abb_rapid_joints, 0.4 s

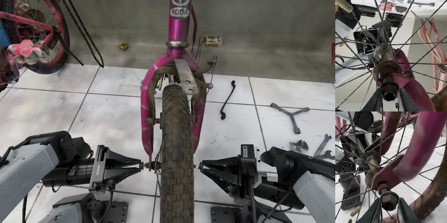R joints -17 58 24 -85 -86 -107, 121 -92 186, 26 96 -7, 94 -27 -22, 18. L joints 13 66 28 -92 83 -58, 116 85 190, 14 -99 -9, 98 15 -14, 18. Camera 57 -5 564, 50 4 -86, 4 -100 -2
T_ROB_R: MoveAbsJ [-17.1,57.9,24.1,-85.4,-85.6,-106.6], vmax, fine, tool0;
T_ROB_R: g_MoveTo 18.1;
T_ROB_L: MoveAbsJ [12.6,66.3,27.8,-92.2,83.2,-57.5], vmax, fine, tool0;
T_ROB_L: g_MoveTo 17.9;

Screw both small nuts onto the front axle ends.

T_ROB_R: MoveAbsJ [-13.5,64.9,25.7,-86.9,-85.2,-96.8], vmax, fine, tool0;
T_ROB_R: g_MoveTo 11.8;
T_ROB_L: MoveAbsJ [12.8,66.1,28.1,-92.8,82.8,-56.4], vmax, fine, tool0;
T_ROB_L: g_MoveTo 11.6;
